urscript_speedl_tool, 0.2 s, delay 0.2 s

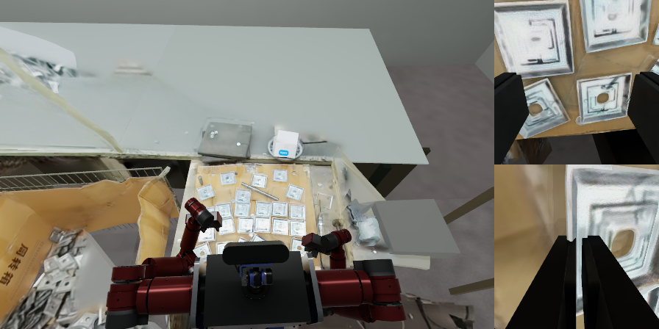R 299 1275 367, -36 93 8, -90 -37 22, 3. L -187 1176 435, 15 99 0, 99 -15 3, 61. Camera 1305, -1 82 57, 100 1 0

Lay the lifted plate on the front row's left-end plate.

speedl(in_tool([-0.055, 0.191, 0.007, -0.06, 0.04, -0.15]), a=5) # right
rq_move(255) # right
speedl(in_tool([0.074, 0.072, 0.023, -0.28, -0.01, -0.01]), a=5) # left
rq_move(136) # left
